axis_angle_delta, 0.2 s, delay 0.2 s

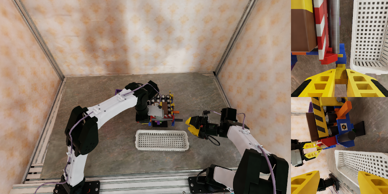R 243 -232 139, 43 79 -43, -16 -40 -90, 51. L 293 -15 133, 5 -18 -98, -100 5 -7, 13. Camera -119 16 833, 62 -4 -78, -5 -100 2

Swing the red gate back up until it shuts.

right position: 0.0 0.0 0.0; gripper: 5.0
left position: 0.1 0.7 0.2; rotation: 0.88 0.33 -0.33 0.4; gripper: 0.0
